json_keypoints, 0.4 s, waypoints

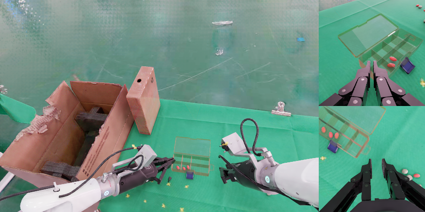R 528 -50 57, 40 30 -87, 59 -80 -1, 20. L 532 140 40, 64 -57 -52, -67 -75 0, 4. Camera 227 28 725, 62 24 -75, 22 -97 -12
{"right": {"points": [480.0, -85.9, 160.8, 515.7, -33.3, 57.1, 539.7, -65.8, 56.7]}, "left": {"points": [455.7, 208.3, 102.3, 524.2, 130.7, 40.4, 540.5, 148.9, 40.4]}}

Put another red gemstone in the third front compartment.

{"right": {"points": [484.6, -229.7, 156.2, 517.8, -190.0, 46.0, 535.9, -226.4, 45.9]}, "left": {"points": [453.0, 209.2, 97.9, 521.1, 132.6, 34.6, 536.7, 149.9, 34.6]}}
